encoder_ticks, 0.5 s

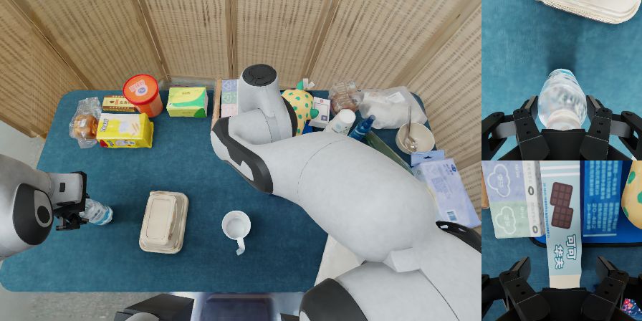R joints 21 32 4 -103 -3 135 -25, 592 26 96, -1 0 -100, 12 -99 0, 80. L joints 29 -10 6 -160 2 149 59, 315 464 125, 0 1 -100, -95 -31 0, 58. Camera 242 10 845, 36 5 -93, 15 -99 0
2287,2412,2095,875,2017,3580,1763,80,2373,1929,2116,232,2075,3747,2722,58

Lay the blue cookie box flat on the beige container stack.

2286,2469,2094,872,2006,3642,1740,80,2373,1929,2116,232,2075,3747,2722,18
